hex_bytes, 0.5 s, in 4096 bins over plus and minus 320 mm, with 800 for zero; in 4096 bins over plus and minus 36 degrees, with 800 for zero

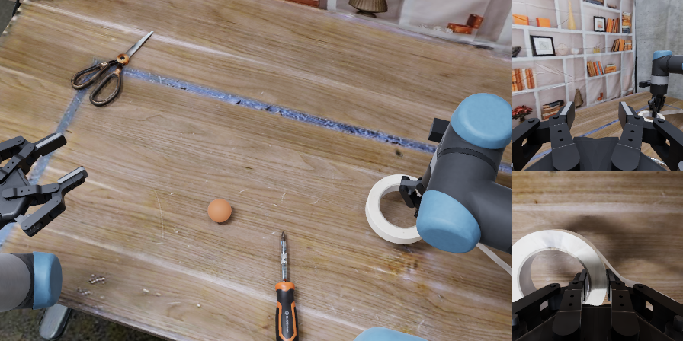R 285 967 417, 0 100 -1, 95 -1 -30, 21. L -253 748 400, 82 -1 57, 57 1 -82, 52. Camera 1043, 0 89 46, 100 0 0

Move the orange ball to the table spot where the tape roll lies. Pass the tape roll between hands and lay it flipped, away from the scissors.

8047FF875800800800FFB8067B18337FF56A7F462B
